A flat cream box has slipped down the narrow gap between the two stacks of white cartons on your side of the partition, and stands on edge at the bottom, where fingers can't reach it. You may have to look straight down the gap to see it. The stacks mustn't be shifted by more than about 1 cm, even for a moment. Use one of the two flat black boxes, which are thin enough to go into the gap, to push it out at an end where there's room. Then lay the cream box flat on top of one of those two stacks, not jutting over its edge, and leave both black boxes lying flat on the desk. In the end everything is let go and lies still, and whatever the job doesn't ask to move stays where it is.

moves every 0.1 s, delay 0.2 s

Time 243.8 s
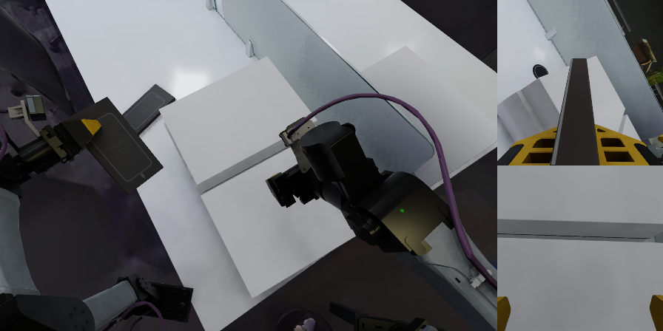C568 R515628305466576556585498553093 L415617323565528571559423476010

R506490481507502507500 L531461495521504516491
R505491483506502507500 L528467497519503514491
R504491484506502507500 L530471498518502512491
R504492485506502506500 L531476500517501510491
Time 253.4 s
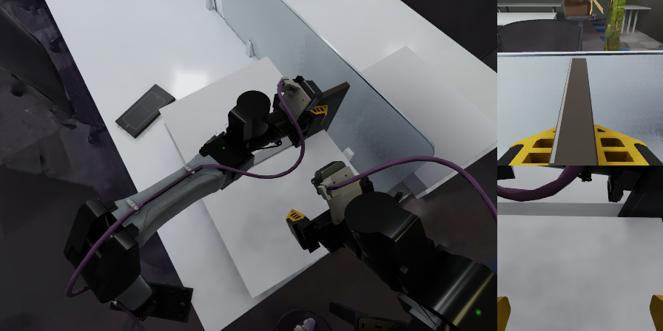C568 R522623288460565565585500553093 L530631335587516547548497412010

L476526487499501504491
L469515483499501503491
L462507478499502503491
L460504473498503504491
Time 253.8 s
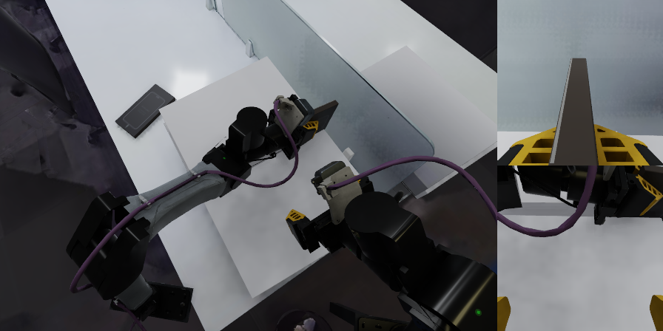C568 R522623288460565565585500553093 L524643333585522548550496413010

L469508476497504504491
L469513475496504505491
L465520473494504507491
L468523474493503507491
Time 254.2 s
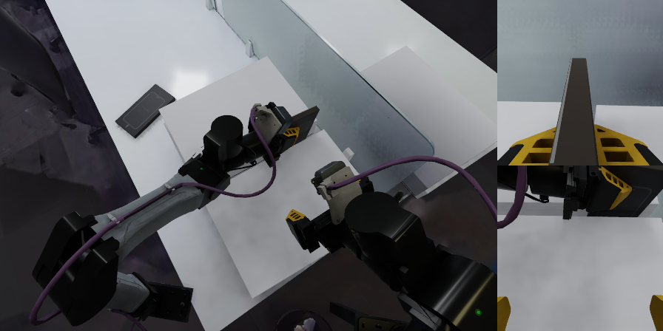C568 R522623288460565565585500553093 L514638328585520549550498414010

L465522473493503507491
L463524472493503508491
L467527474492503508491
L465527473491503508491
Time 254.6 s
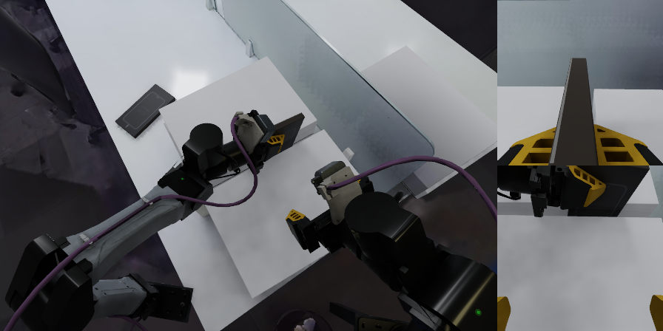C568 R522623288460565565585500553093 L504638323585521549550498414010

L463528471491503509491
L467530473491503509491
L465530472491503509491
L464531471490504509491
